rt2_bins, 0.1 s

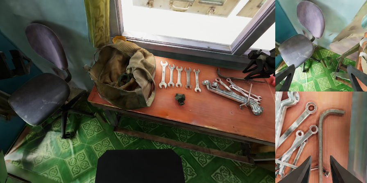R 568 -497 50, 9 31 -95, 98 -22 2, 35. L 491 412 210, 75 16 -65, 21 -98 0, 100. Base. Camera 219 25 501, 50 -2 -87, -2 -100 1

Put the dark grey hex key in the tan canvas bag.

0 130 129 124 128 128 128 166 128 128 128 128 128 128 2 128 128 128
